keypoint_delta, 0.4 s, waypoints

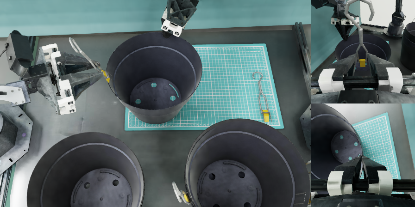R 18 590 506, -38 92 -11, 25 21 94, 1. L -143 520 343, 91 19 37, 38 -1 -92, 23. Camera 767, -2 89 45, 100 2 0

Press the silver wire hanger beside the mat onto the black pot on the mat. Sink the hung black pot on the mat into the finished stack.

R500500500501501505499499496 L503502500490500523507499480
